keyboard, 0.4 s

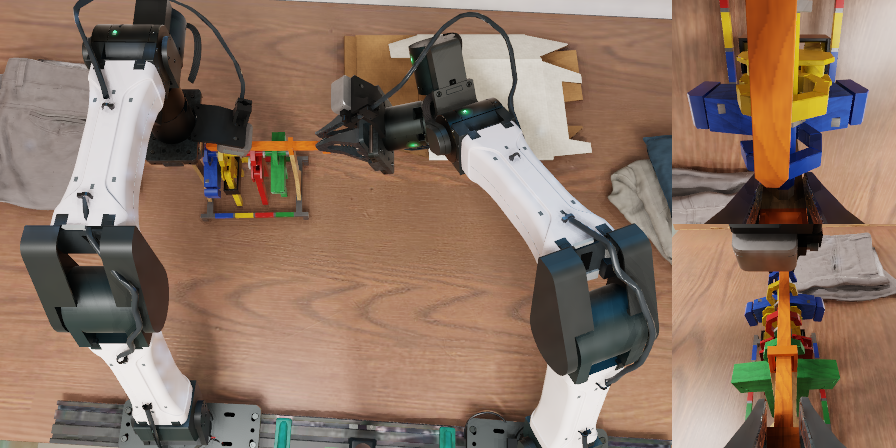R -16 723 344, -92 40 1, 2 3 100, 16. L -212 759 342, -1 100 -2, 1 -2 -100, 18. Camera 921, 0 96 30, 100 0 0

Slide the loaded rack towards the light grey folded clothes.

R> x16 L> d1 w1 x18
